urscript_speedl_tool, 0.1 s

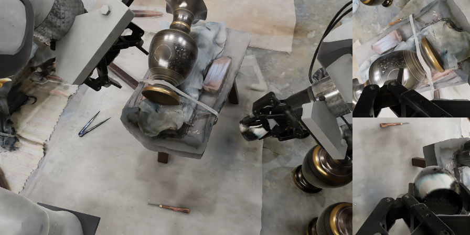R 201 564 309, -67 74 1, -69 -62 37, 62. L -93 402 365, 49 85 21, -65 51 -56, 88. Camera 899, 0 86 52, 100 0 0

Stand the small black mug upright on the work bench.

speedl(in_tool([0.022, 0.060, -0.001, -0.31, -0.01, -0.08]), a=5) # right
rq_move(192) # right
speedl(in_tool([0.043, -0.013, 0.016, 0.04, 0.13, -0.28]), a=5) # left
rq_move(0) # left
